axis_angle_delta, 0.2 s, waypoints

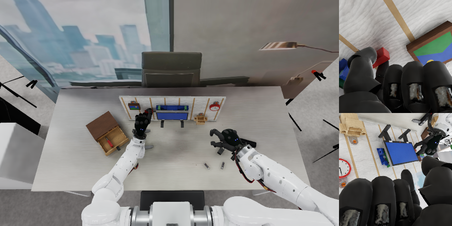R 358 -206 279, 5 85 -52, -99 -2 -14, 23, tips -18 -132 192, -8 -160 191, -19 -118 105, -9 -115 98, 5 -116 88. L 580 127 161, 89 -36 -29, 32 4 95, 12, tips -11 145 196, -9 160 188, -13 122 113, 1 121 103, 13 122 91. Camera 22 -5 1233, 45 1 -89, -2 -100 -2

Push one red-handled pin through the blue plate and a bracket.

right position: 0.0 0.0 0.0; gripper: 2.5; thumb: 0.1 0.0 0.0; index: 0.0 0.1 0.0
left position: -0.1 -0.9 0.0; rotation: -0.99 0.01 -0.14 0.4; gripper: 0.0; thumb: -0.1 0.0 0.0; index: 0.0 0.0 0.0; ring: 0.0 0.0 0.0; little: 0.0 0.0 0.0
